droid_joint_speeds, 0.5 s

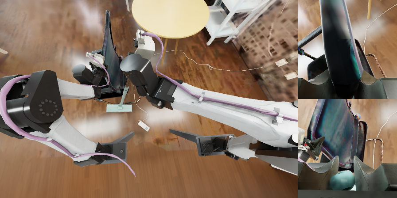R joints 57 121 94 7 39 35, 400 140 1121, 93 27 -26, 16 -92 -37, 23. L joints 9 126 51 64 21 21, 527 341 972, 96 -22 -17, -26 -92 -30, 19. Camera 134 81 1452, 28 -4 -96, -6 -100 2

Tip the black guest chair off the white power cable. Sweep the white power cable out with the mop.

[-0.05, 0.25, 0.10, 0.11, -0.09, 0.00, 1.00, 0.00, 0.01, 0.00, 0.02, 0.00, 0.00, 1.00]
